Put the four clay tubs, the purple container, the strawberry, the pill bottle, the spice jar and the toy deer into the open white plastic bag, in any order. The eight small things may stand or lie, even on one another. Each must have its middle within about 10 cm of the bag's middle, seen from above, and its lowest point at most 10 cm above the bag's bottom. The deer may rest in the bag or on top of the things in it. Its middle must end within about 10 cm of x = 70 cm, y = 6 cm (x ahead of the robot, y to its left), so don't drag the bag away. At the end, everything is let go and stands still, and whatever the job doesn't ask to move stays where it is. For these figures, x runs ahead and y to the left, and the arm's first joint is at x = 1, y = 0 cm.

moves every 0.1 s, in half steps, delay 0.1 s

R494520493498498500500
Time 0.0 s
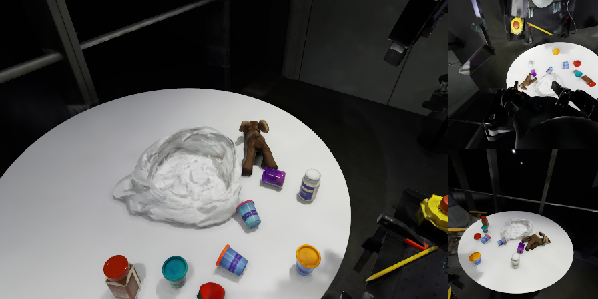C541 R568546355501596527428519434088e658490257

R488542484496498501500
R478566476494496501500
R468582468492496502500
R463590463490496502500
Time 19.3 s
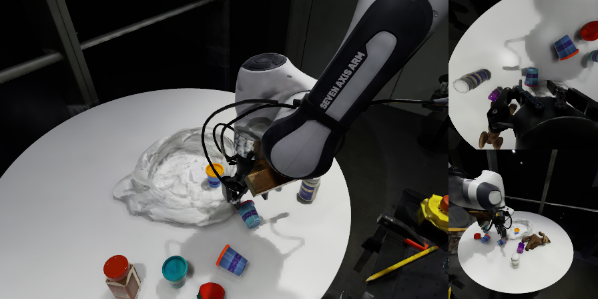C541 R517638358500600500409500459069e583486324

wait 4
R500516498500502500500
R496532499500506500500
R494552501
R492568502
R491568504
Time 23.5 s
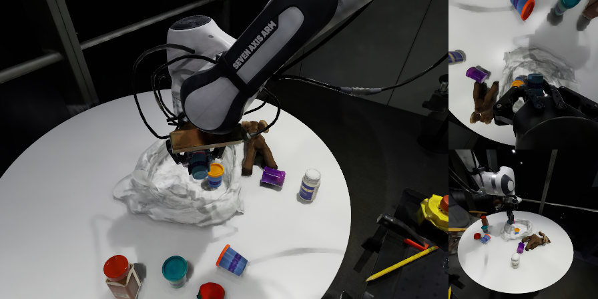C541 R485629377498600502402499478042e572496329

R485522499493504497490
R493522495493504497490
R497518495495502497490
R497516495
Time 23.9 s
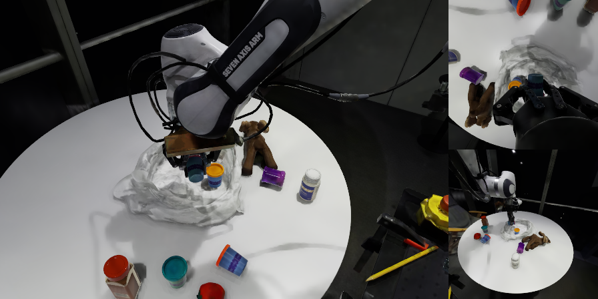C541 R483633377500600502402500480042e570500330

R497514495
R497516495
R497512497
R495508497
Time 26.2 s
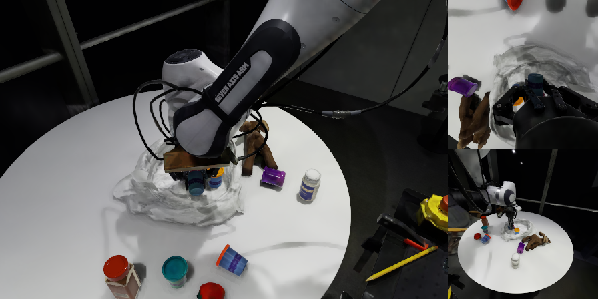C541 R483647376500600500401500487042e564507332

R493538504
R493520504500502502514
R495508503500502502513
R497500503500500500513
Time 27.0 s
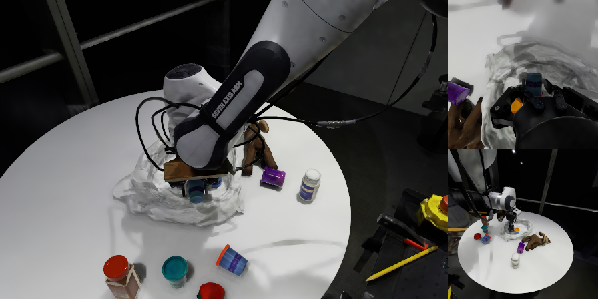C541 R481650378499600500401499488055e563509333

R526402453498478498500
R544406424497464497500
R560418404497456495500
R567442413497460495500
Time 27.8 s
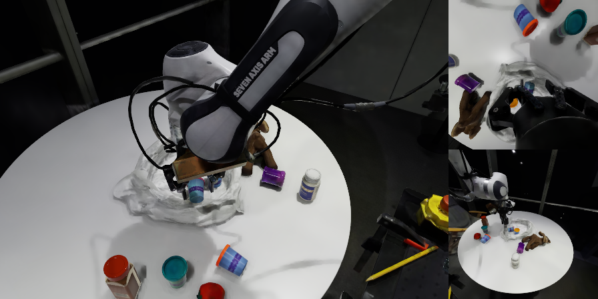C541 R487635360500600499408499461062e571495325

R561468423502452500500
R553474437500460500500
R554472432500458502500
R556472432502456502500
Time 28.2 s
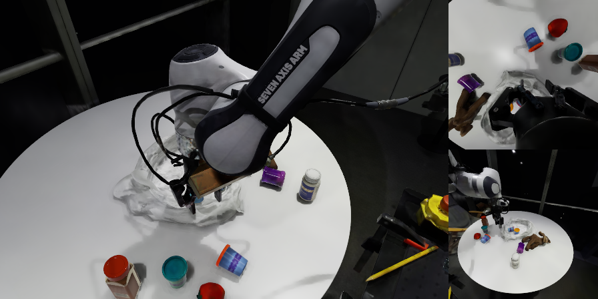C541 R492632351500600499416500445062e576490322

R559474425502452502500
R562474422502452500500
R561476427502454500500
R559478433502454502500
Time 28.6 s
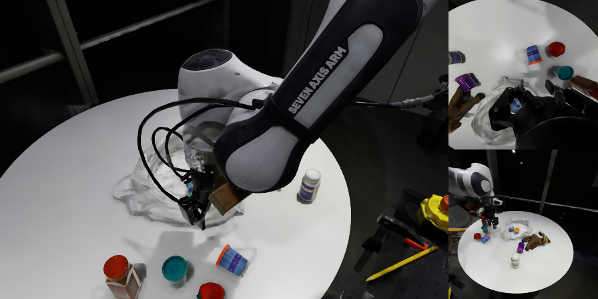C541 R497630339501600498429499430062e580486318

R554484441502458502500
R552490447502460502500
R548506456502466502500
R542516466502470502500
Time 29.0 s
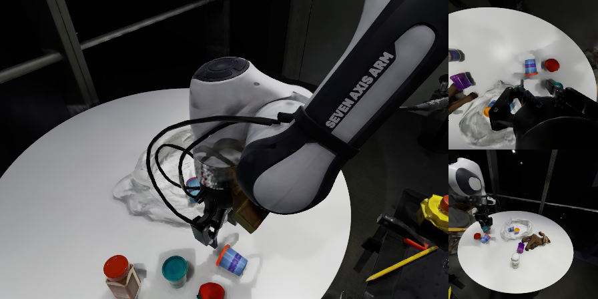C541 R501630331501600498439499420062e582483315

R534516478502476502500
R526518488502482502500
R517520494502486502500
R511522495502488500500
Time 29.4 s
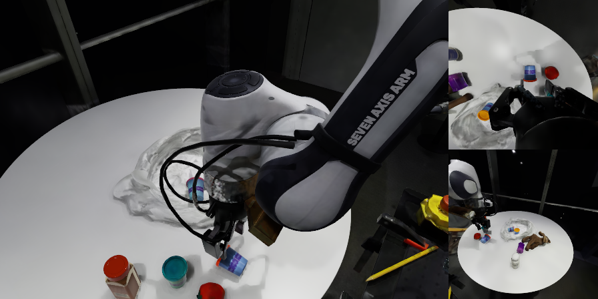C541 R504632328500600499446499416062e582483315

R510524498502490500500
R510524500502492500500
R506524501502494502500
R506524501
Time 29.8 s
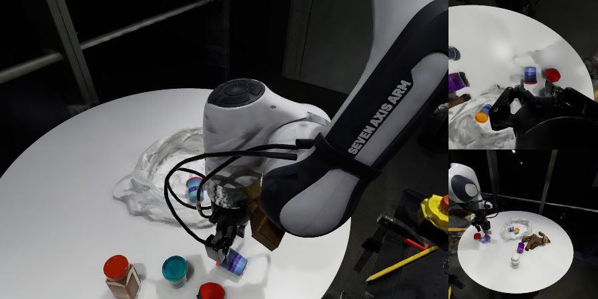C541 R505636328500600499448499415062e581484316

R506520499
R505514497
R505508497
R503504497
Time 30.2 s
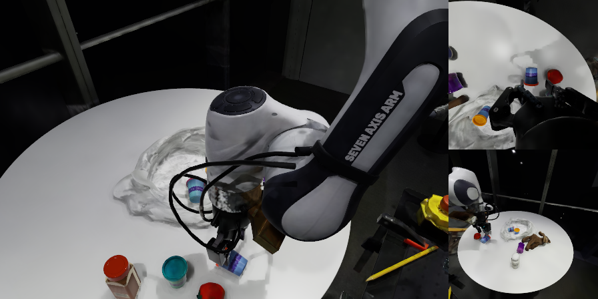C541 R505638328500600499448499415062e580485316

R503502497
R503500497
R503500497
R504500499
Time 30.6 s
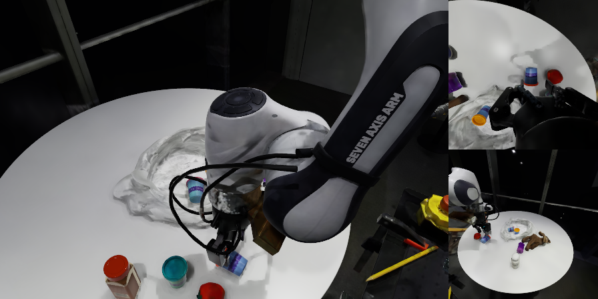C541 R505638328500600499449499414062e580485316

R504500499
R504500499
R504500499
R504500499
R504500499
R506502499
R504518501500502500510
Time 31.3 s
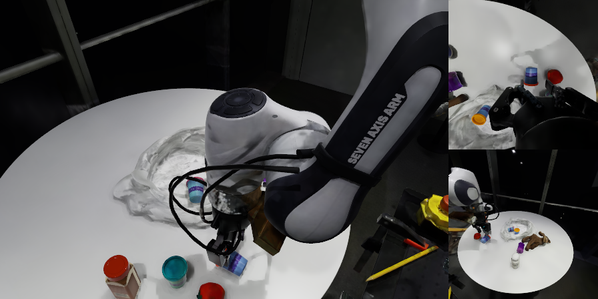C541 R505638328500600500449500414062e579485317

R505534503500504498510
R500554502500504498509
R496568501
R492568500
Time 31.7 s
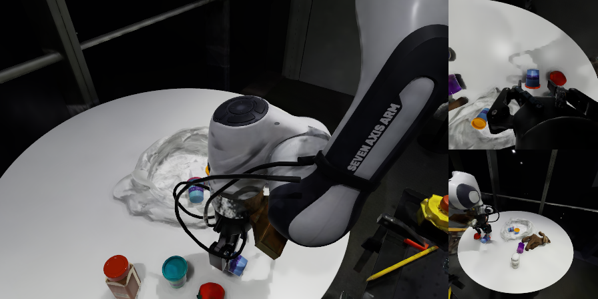C541 R507643328500600500448500415072e576488318

R488564501
R486550503
R486538503
R487522505500500500460
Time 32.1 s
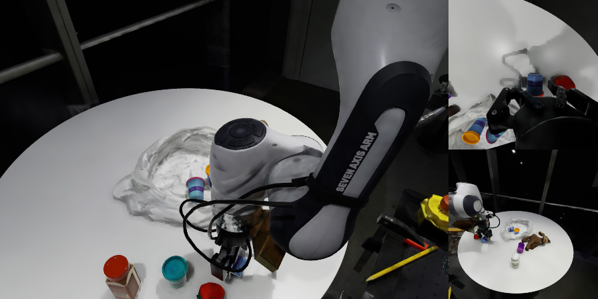C541 R507651328501600499448500415073e571492320

R489510505500500500460
R489504505500500502460
R491502504500500502460
R493502504500500500460
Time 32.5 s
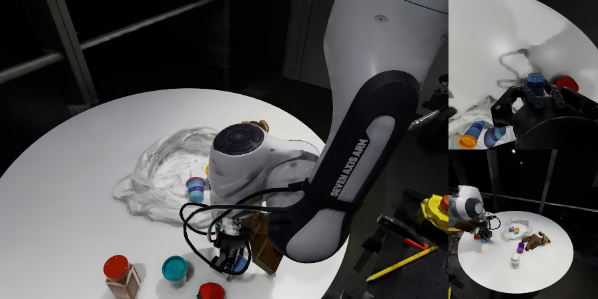C541 R506652328500600499448500415043e570494320

R494502501500500500460
R494502501500500500460
R494502501500500500460
R494502501
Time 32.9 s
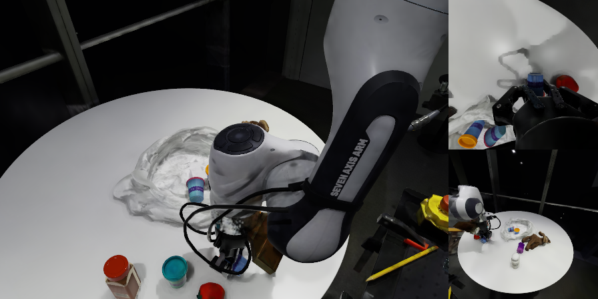C541 R506652328500600499448500415043e570494320

R494502501
R494502501
R494502501
R496484501
R498464500
R482442529500492498490
R468422556500484498490
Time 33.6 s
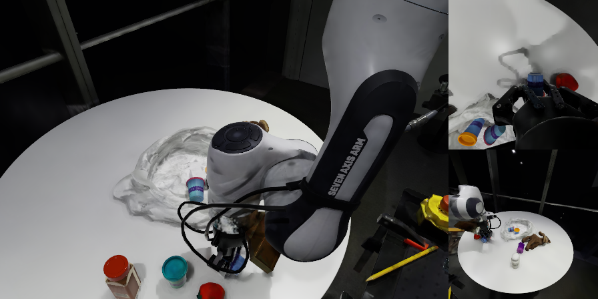C541 R504651329499600500448499415043e571493321

R458422577499478496490
R458432587497474497490
R460446585497474497490
R475466555495480497490
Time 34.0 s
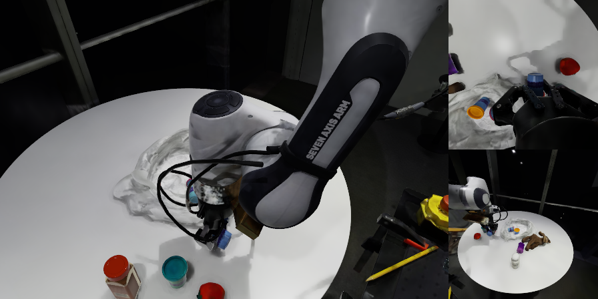C541 R497642340499600502455501411043e574492323

R472474549495478495490
R466482551493476495490
R456482561493474495490
R464486549491480498490
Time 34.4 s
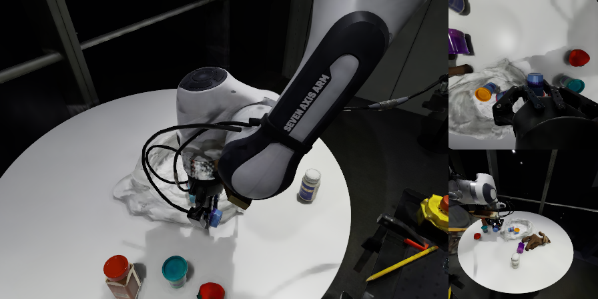C541 R492638350499600503464503407043e574493326

R463486553491480498490
R459486556491478498490
R453482564491474496490
R448480571491472498490
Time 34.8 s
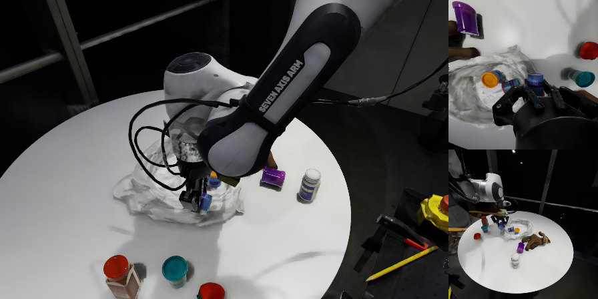C541 R485636361500600503474503403043e572497331

R445480576491472498490
R449482567491474498490
R449484567491474498490
R446484568491474498490
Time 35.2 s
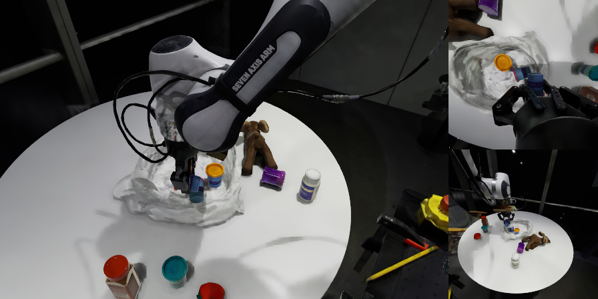C541 R479634371500600504484504401043e571502334

R455486555491478498490
R452488560491476498490
R451488564489474498490
R448492569490474500490
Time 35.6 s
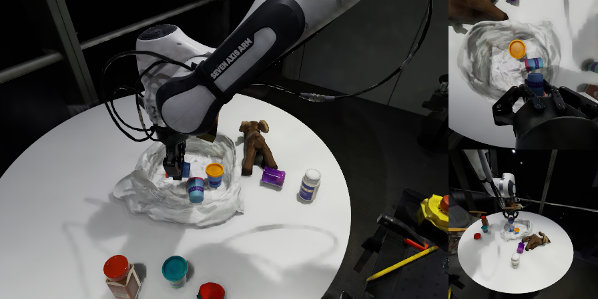C541 R472633382501600504496504400043e567509339

R448494569490474500490
R462498550492480500490
R466506542492482500490
R471512535492484500490
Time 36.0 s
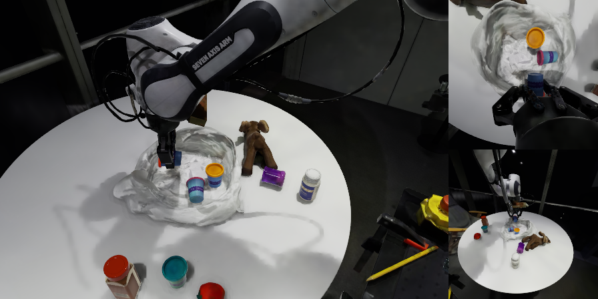C541 R466633390501600503503503400043e564516342

R476510528492486500490
R482514520492488502490
R488516511494490501490
R493514506494492499490
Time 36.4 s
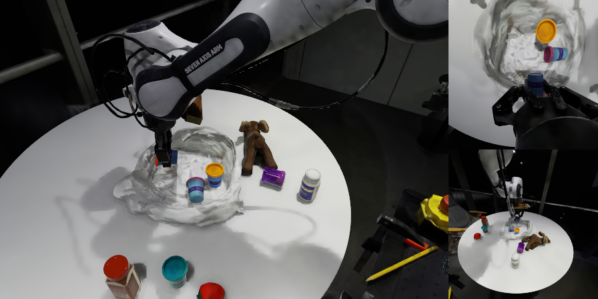C541 R463637394501600502508502400043e562523344

R495510503494494499490
R495508503494494499490
R496506501496494499490
R498506500496492499490
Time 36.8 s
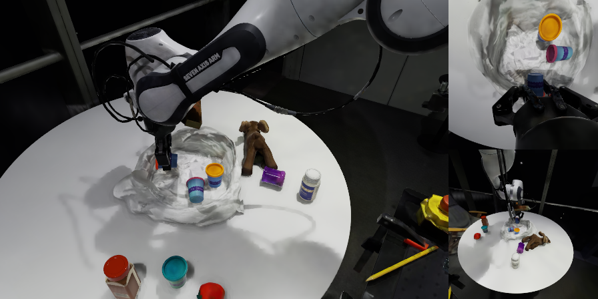C541 R463640394501600501507501400043e561527344

R500504498496492501490
R498498500496494501490
R498492502496494501490
R497488503496494501490
